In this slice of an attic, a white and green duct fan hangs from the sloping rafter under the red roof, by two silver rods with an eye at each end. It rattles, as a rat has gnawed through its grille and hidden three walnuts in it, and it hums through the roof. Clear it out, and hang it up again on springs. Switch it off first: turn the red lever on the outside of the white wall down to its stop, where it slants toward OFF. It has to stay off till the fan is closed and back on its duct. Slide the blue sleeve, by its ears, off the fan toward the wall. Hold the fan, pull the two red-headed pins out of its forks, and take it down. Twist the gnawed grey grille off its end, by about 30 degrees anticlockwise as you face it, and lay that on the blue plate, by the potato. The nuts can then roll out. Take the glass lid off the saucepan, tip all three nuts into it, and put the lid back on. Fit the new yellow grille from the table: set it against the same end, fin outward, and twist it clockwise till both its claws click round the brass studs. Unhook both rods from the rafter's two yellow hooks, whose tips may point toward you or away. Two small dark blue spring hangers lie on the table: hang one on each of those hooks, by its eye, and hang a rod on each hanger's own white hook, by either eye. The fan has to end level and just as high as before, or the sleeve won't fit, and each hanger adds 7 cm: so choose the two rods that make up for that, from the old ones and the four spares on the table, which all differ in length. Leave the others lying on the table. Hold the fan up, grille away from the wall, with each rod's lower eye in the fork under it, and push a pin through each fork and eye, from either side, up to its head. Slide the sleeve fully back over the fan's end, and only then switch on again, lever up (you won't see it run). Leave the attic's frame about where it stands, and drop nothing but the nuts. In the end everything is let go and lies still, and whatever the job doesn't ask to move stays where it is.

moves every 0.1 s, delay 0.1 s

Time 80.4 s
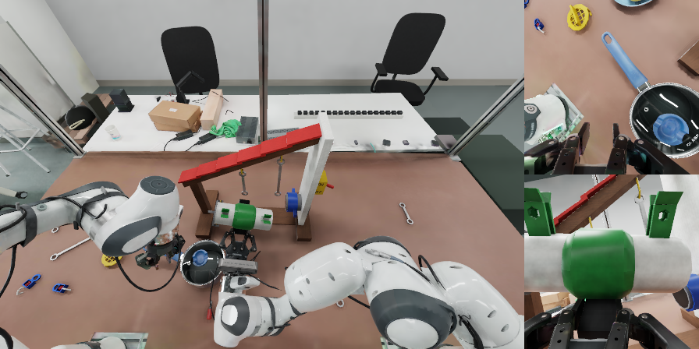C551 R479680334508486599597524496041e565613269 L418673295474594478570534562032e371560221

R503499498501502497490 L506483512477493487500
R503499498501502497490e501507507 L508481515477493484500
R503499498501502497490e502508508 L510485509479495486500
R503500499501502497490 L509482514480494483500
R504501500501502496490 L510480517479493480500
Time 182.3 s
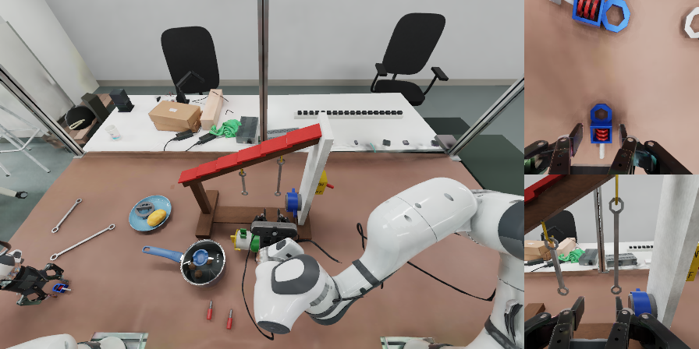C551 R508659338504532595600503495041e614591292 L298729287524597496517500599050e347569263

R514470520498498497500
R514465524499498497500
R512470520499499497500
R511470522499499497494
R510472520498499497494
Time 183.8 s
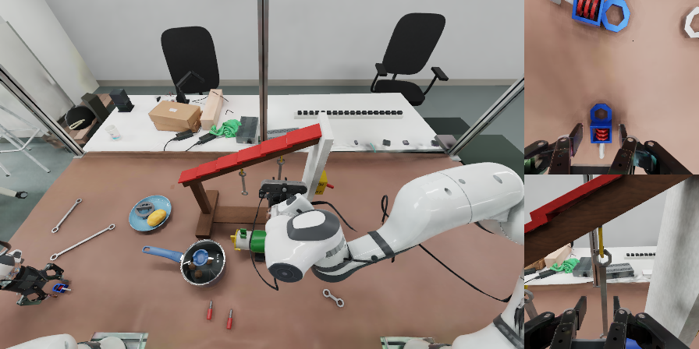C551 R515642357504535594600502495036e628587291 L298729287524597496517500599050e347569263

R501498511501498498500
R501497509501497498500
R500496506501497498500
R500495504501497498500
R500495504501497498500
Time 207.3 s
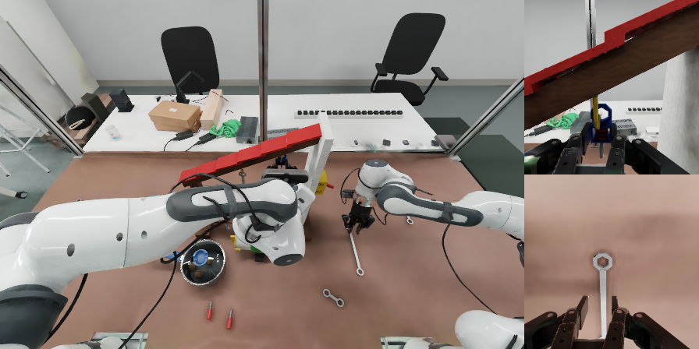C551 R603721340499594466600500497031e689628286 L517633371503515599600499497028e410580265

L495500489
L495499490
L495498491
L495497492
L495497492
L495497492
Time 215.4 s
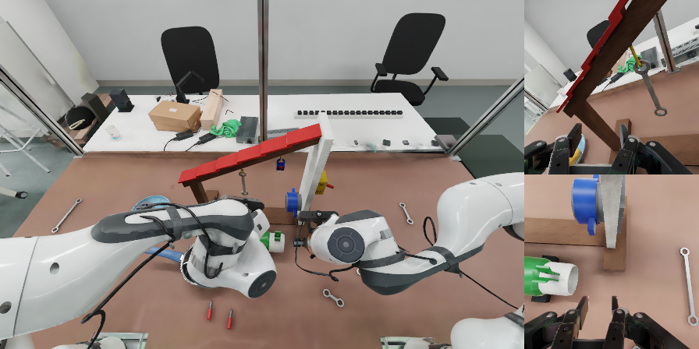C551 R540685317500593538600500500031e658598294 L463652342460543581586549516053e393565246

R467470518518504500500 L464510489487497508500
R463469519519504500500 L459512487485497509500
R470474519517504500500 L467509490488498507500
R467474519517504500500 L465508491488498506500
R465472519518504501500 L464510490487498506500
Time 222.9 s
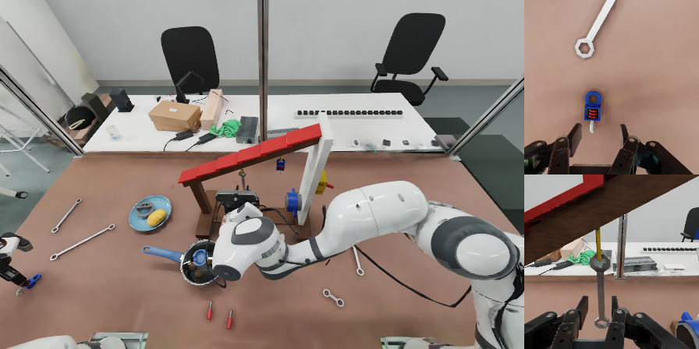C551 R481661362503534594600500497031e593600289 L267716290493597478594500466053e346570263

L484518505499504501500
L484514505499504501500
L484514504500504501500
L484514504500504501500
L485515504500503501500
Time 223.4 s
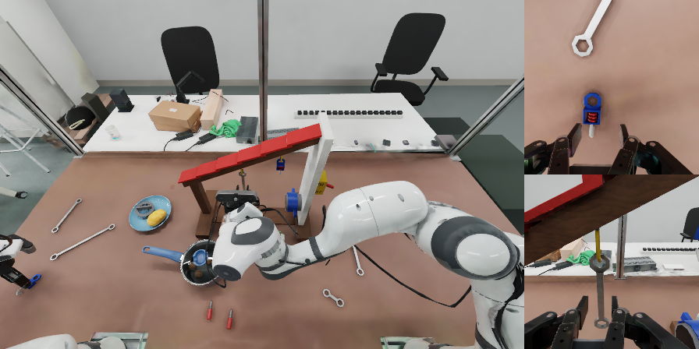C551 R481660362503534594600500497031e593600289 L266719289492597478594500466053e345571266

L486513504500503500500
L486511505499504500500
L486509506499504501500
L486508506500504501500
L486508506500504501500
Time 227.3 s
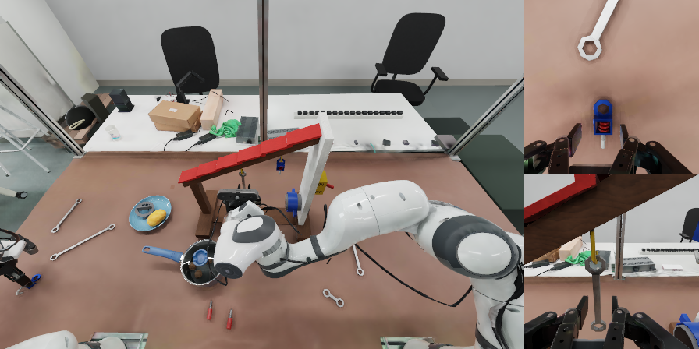C551 R483660363504534594600500496031e594600290 L262724292491597478592500461053e341576271

R493507513 L501513496
R492507513 L500512497
R492508515 L501509498
R492509515 L501507498
R491509515 L501504499
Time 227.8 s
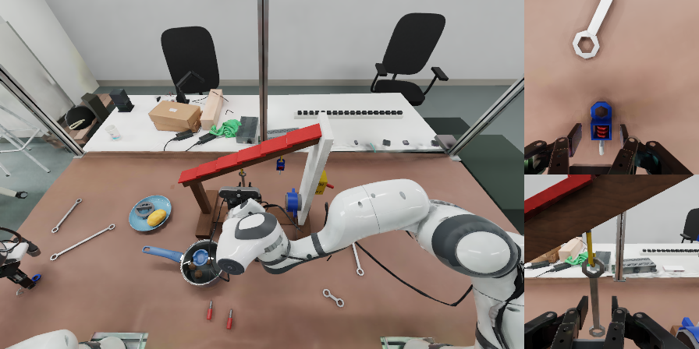C551 R483661366503533594600500496031e594600290 L262728291491597478592500461053e340577273

R491510513 L501503499
R491510510 L500503500
R491510508 L500503499
R491509507 L500503499
R491509507 L501503500
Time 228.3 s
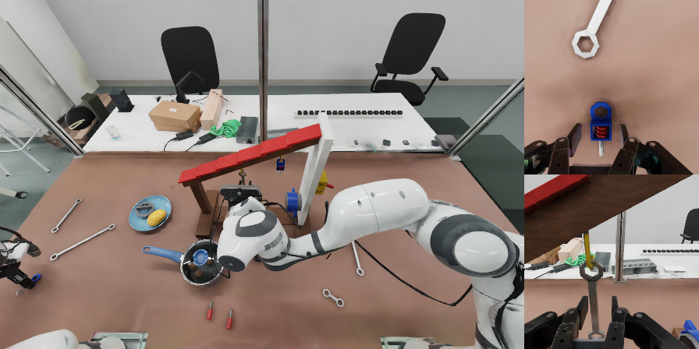C551 R483661368503533594600500496031e594600290 L262728290491597478592500461053e339577273

R491509507 L501503500
R492509506 L501503500
R493507504 L501503500
R495504501 L500503499
R496500499 L500503499
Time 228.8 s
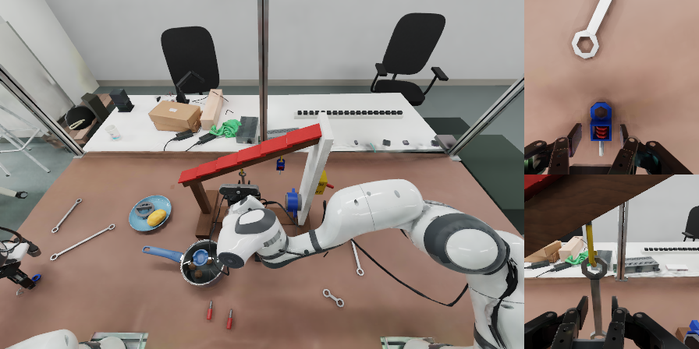C551 R482663370503534594600501497031e594603292 L262728291491597478592500461053e339578273

R498497498 L500503499
R499495498 L500502499
R500495498
R501496498
R501496499
R501496499
R501496499
R501496499
R501497498
R501497499501500500468 L501500500500501500460
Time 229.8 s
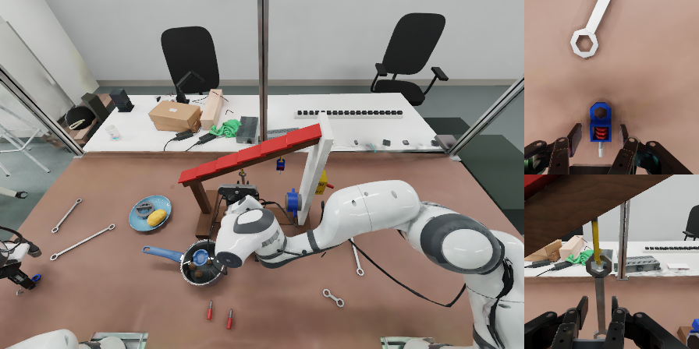C551 R481664370503535594600501497031e593604292 L262729290491597478592500460053e339578273

R502497499501500500468 L501500500500501500460
R502497499501500500471 L501500500500501500460
R502497499501500500486 L501500500500500500466
R502497499501500500490 L501500499500500500473
R502497499501500500490 L501500499500500500473
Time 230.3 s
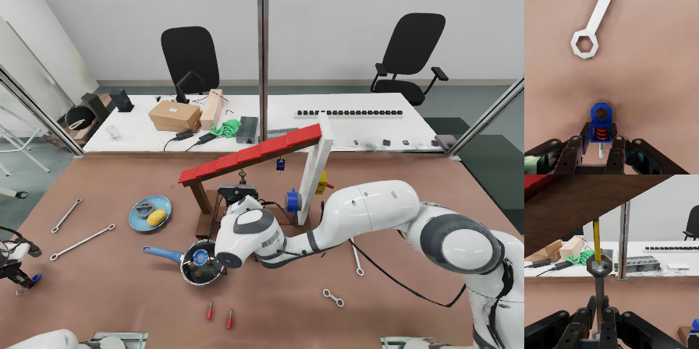C551 R480664370502535594600501497010e593604292 L262729290490597478592500460028e339578273

R502497499501500500490 L501500499500500500473
R502497499
R502497499
R502497499
R502497499
R502497499
R502498499
R502499499
R502500499
R502496500 L501491499
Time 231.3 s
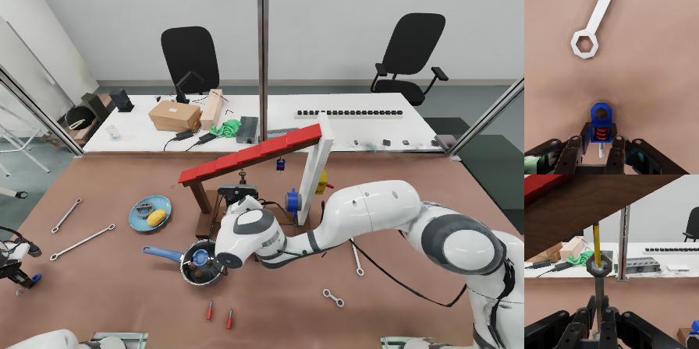C551 R481663370502534594600501497010e593604292 L262729290490597478592500460028e339578273

R502491501500501499490 L501482499
R502488507 L501476499
R502488511 L501470499
R502491520 L503472499
R502491528 L505477498
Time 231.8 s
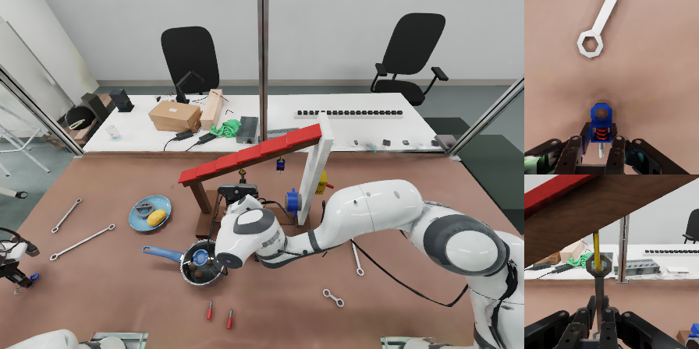C551 R481661370502533594600500497010e593603291 L261727291490597479592501461028e340577272

R502503529 L506482497
R501514527 L506486496
R498529511 L506488496497501499490
R495539496497499500490 L505488496497501499490
R492534477497499501490 L505487497
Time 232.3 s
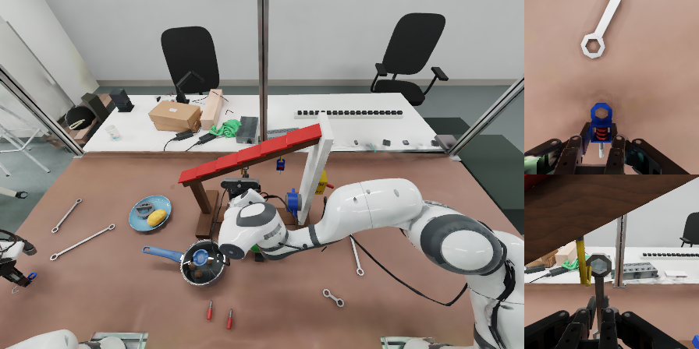C551 R483662376504531595600499496010e593604292 L261725291490597480592501461028e340576270

R492526462497500502490 L504487497
R494515464 L504487496
R499507460 L504487496
R505504458497501501490 L504487496
R508503463497501501490e503487494 L504487496
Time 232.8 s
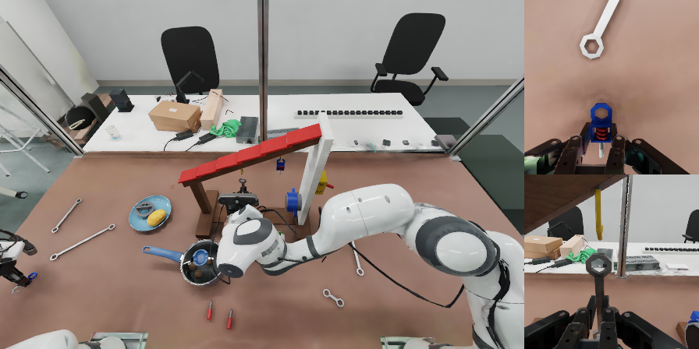C551 R481670365502532595600499498010e592604291 L261725291490597480592501461028e341575270

R523504471495502501490e515479496 L504487496
R538505480494502501490 L503488498
R550505485493502501490 L503491500
R542504490494502501490 L503495500
R543505490493501501490 L502499500
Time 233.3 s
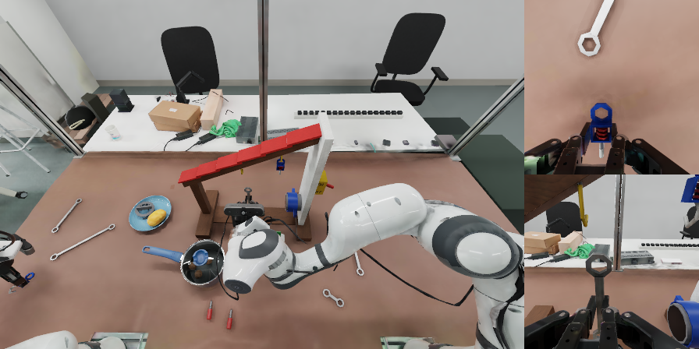C551 R488671356503534594600499497010e596599290 L262722291491597478591499459028e342574269

R542506488492500501490 L502501499
R545507486491500502490
R535503488492500502490
R537502492493500502490
R538501495493500502490
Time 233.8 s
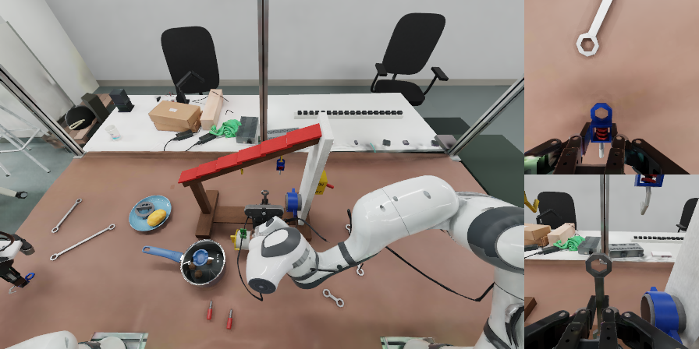C551 R504675355504540592600498497010e607592290 L262721290491597478591499459028e342574268

R538501497494500503490
R529498511497500503490
R519495525500500503490
R506492522501500503490
R496490530503499503490
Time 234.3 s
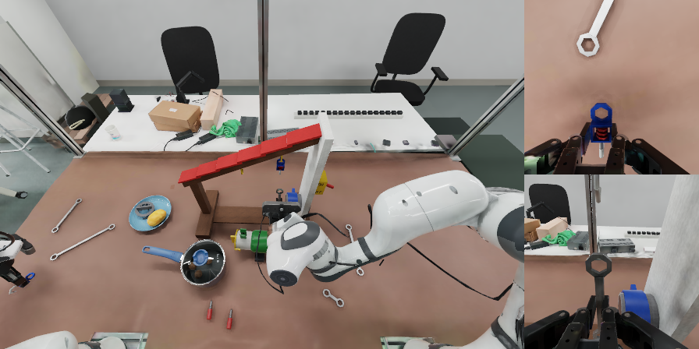C551 R517677358505543590600497496010e617587290 L262722290491597478592500460028e342574268

R491490536505499503490
R488490531504499504490
R486490536504499504490
R484489538504499504490
R482482534503499504490
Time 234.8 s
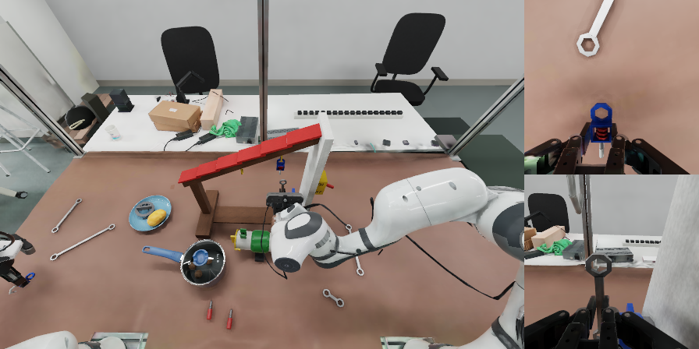C551 R521675370505536593600497496010e618588290 L262722290491597478592500460028e342574268

R482476527501499503490
R482471517500499503490e499498498
R483468509
R485473504
R488472500
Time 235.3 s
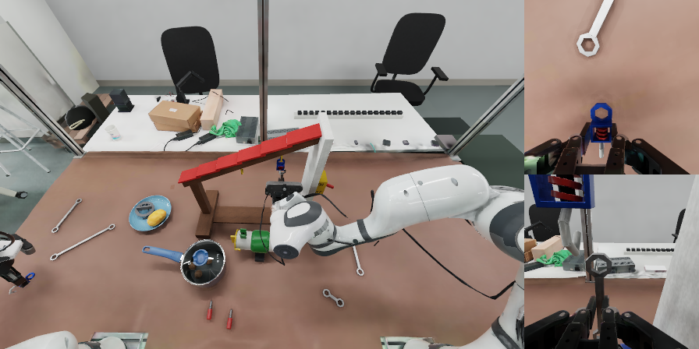C551 R519669378505532595600499495010e618588290 L262722290491597478592500460028e342574268

R490474498497499501490
R492475498497499501490
R494478499496499501490
R495483497496500501490
R496488494496500501490
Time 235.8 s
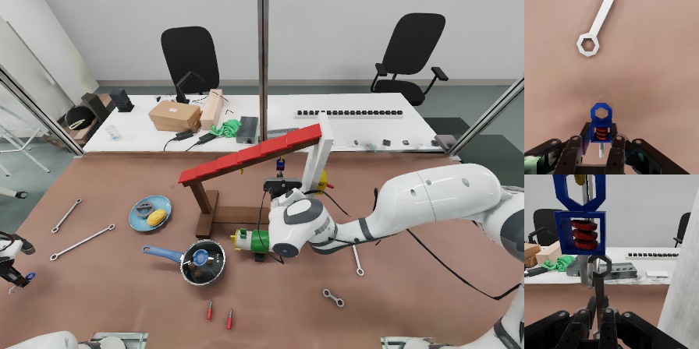C551 R518662378504531595600499497010e618585288 L262722290491597478592500460028e342574268

R495490492496500501490
R495492490496500501490
R496493488497500501490
R497493488497500501490
R499493490
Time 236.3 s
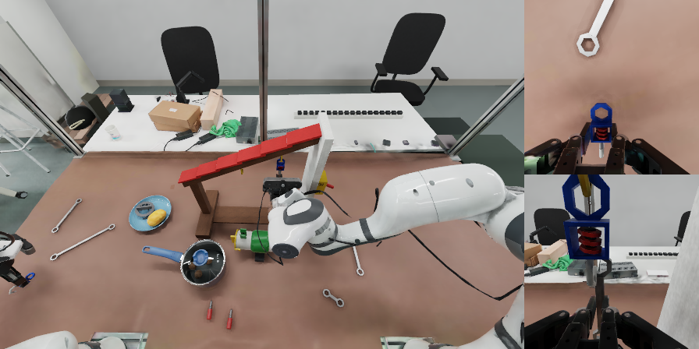C551 R517661376503532595600499497010e618584287 L262722290491597478592500460028e342574268

R499492493
R500491495
R500491496
R500491497497501501490
R499492496497501501490
R499492496
R499491496
R499491496
R499491496
R499491496
R499492496
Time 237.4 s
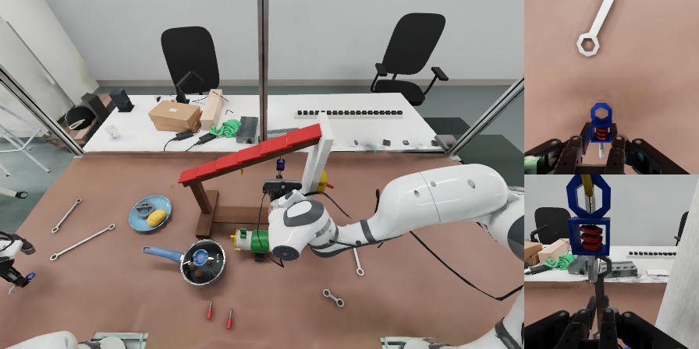C551 R517661374503532595600499497010e618584287 L262722290491597478592500460028e342574268

R498492497
R498495499
R499498500
hold
hold
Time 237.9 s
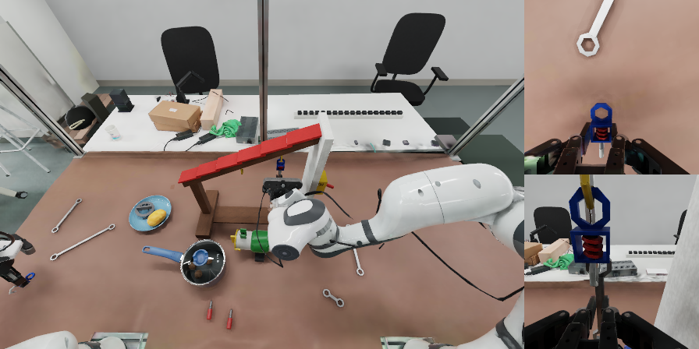C551 R517660374503534594600500497010e619583286 L262722290491597478592500460028e342574268

R499500497
R499501494499500499490
R499501491
R499500490
R500498492
R500497492
R501496492
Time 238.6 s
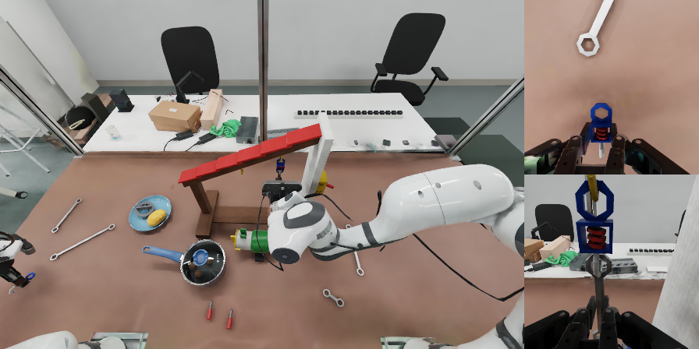C551 R516661371503535594600499498010e619583286 L262722290491597478592500460028e342574268

R501496493
R502496495
R502496497
R502496499
R502496499
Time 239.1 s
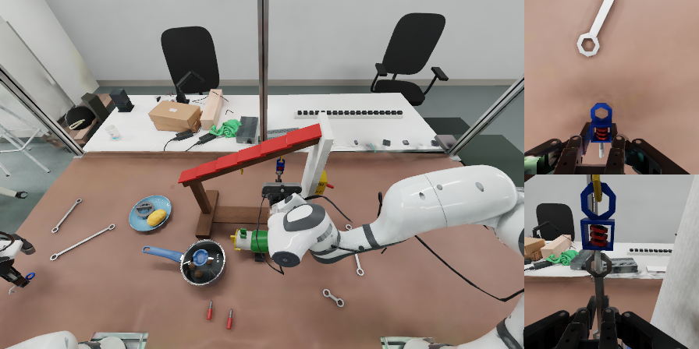C551 R516661369502535594600498498010e619582285 L262722290491597478592500460028e342574268

R502497500
R501497499
R501497500
R501497500
R500497500
R500497500
R500497500
R500497500
R500497500
R500497499
hold
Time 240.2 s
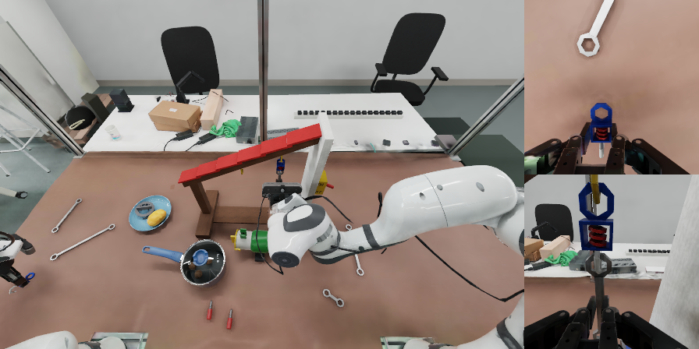C551 R516660369503534594600498497010e619582285 L262722290491597478592500460028e342574268

hold
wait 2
R500502500 L513497504501500502490
R500503500 L527493508501500505490
R500504499 L530492509501499505490
R500505499 L542488514502498505490
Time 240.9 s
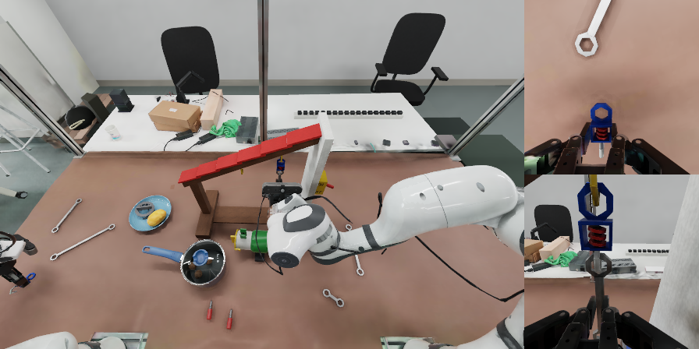C551 R516660369504534594600499497010e619582285 L263722290487596477591502459028e343573268

R500506499 L548483516503498505490
R500507499 L552480516504498505490
R499506499 L544482512504498503490
R499507500 L546482512505498503490
R499508500 L546482511505497504490
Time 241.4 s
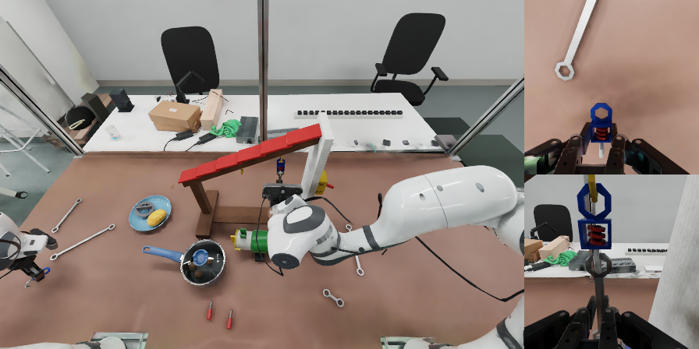C551 R517661368504534594600499496010e619582285 L277719295479595477591510459028e351569264

R498508500 L550481512505497505490
R498508500 L543484511505497503490
R498508501 L545484511505497503490
R498507501 L546482509504497503490
R497507502 L549481509504497505490
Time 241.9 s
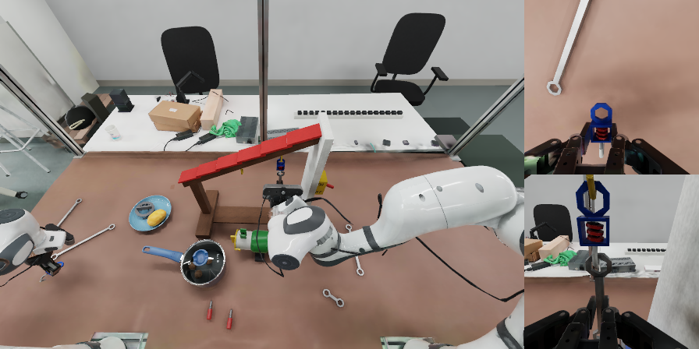C551 R517661368504534594600499496010e619582285 L291716300472594481590519461028e355564255

R497507502 L541482507503497503490
R497506502501499500526 L543481508504497503490
R497506502501499500526 L543481509505497504490
R497506501501499500526 L547480510505497506490
R497506501501499500515 L539482508504498505490
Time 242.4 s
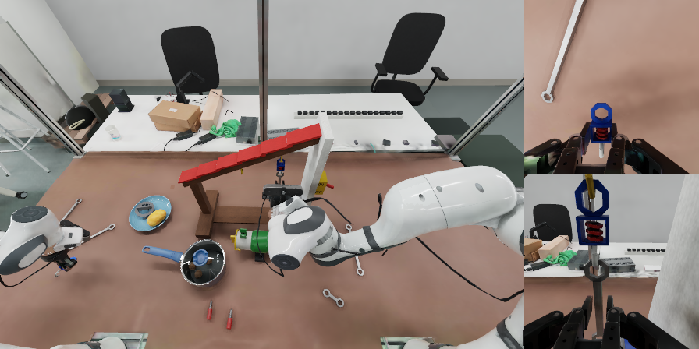C551 R517662368504534594600499496026e619582285 L305713303467593485589526463028e357562245

R496506501 L540481508504498505490
R496506501 L540480508505498506490
R496506502 L543479509506498507490
R496506502 L535481506505498506490
R496506502 L536481507506498506490
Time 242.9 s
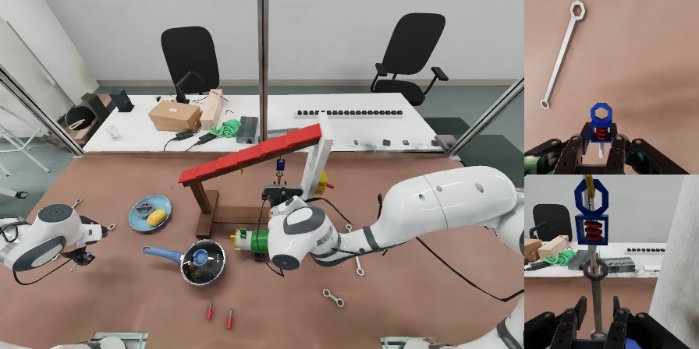C551 R517662368504534594600499496035e618582285 L320710308461592490588534465028e358560238

R496506502 L537480507506498506490
R496506502 L541479509507498507490
R496505501 L533481506506499506490
R495501493 L535481507507499506490
R495496485 L536480507508498506490
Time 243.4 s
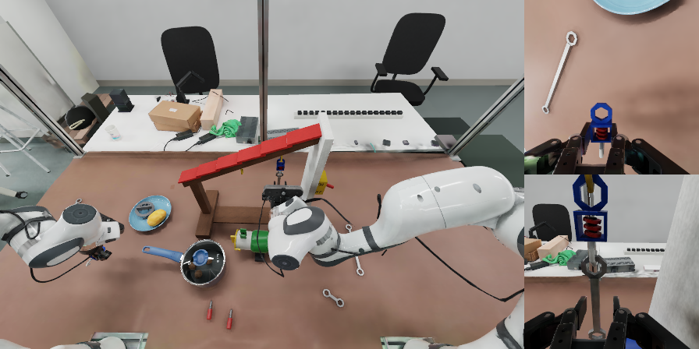C551 R517663368504534594600499496035e618582285 L334706312456590497586541468028e360560234

R496492478 L540479508509498506490
R498491480 L532480506507498505490
R503492475499499499500 L533480506508498505490
R508494472497499498500 L535480506508498505490
R512495467495499497500 L540479507510498505490
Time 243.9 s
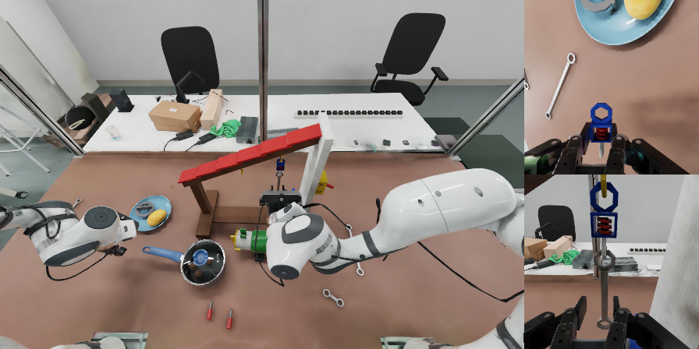C551 R515662362502534594600499498035e618581283 L348703316452587505583548472028e362560232

R513494474496499498500 L533481504508498504490
R518501474494496496500 L534481505508498503490
R522509475491494494500 L535480506509497503490
R526516472488492493500 L540478509510497503490
R522512478490493493500 L533479507508497503490
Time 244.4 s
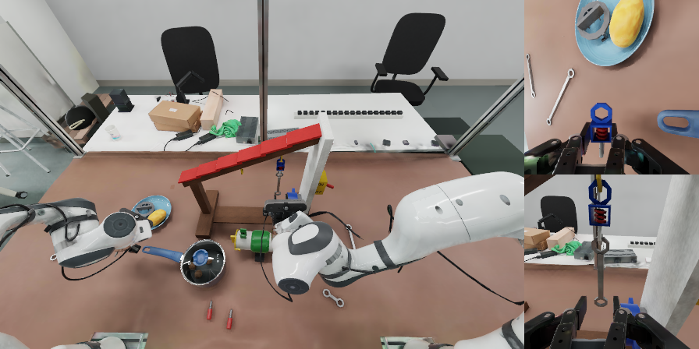C551 R517663353501539592600497500035e620577279 L360700319450585514582552476028e364560231

R521511477490492493500 L535479509509497503490
R520512475489491493500 L537479510510496502490
R521514471487490492500 L542478511511496501490
R517509477490492493500 L534481509508497501490
R518510477490492493506 L535481509508497501490
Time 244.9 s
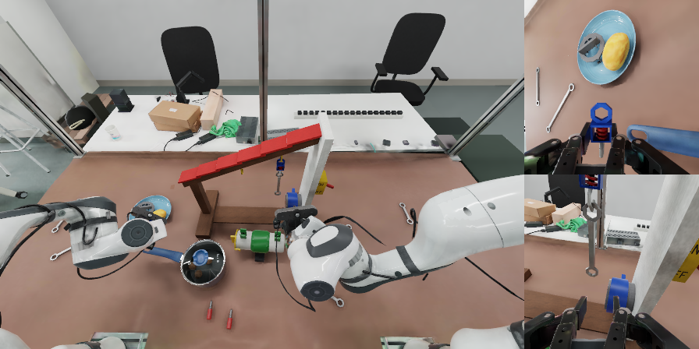C551 R526671342495553585599491511035e630573275 L375696323449582527581556483028e366559230

R517511475489491493506 L537482510509497501490
R517513471487490493505 L542482512511496501490
R512508477489492495500 L535485509508496501490
R512509477488491496500 L537487510509497501490
R512510474487490496500 L538488512509497500490
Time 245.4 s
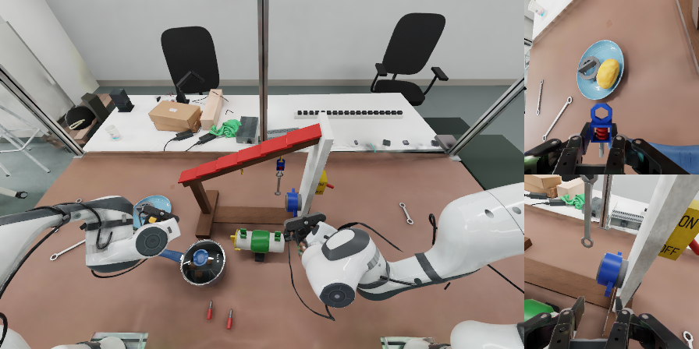C551 R534678334494563578596484521041e638572273 L389691326450578537582557489028e369559230

R513512470485489496500e537510507 L543487515511498499490
R509507476487491497500 L534488513509498500490
R508507475486491498500 L536487515510499500490
R509507473485490498500 L538487516511499500490
R510509469484489497500 L543485519513499499490
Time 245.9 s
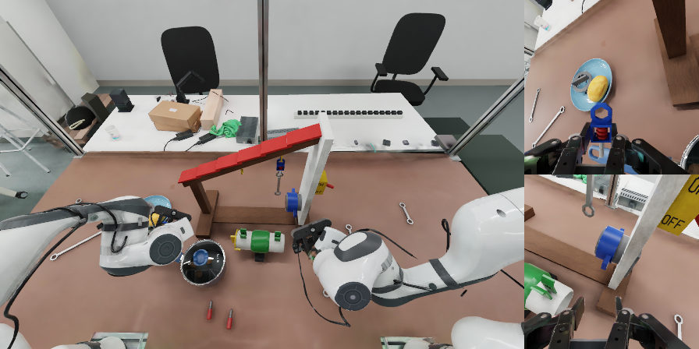C551 R540685325493573568593479531041e645573273 L402688329454576546584554495028e372559232

R506504475486491499500 L535487516510499500490
R507504475486491499505 L537487516510499499490
R507505473486490499505 L539487517511499498490
R510507470485489498505 L544485519513500496490
R506502476487491500500 L536487515511499497490
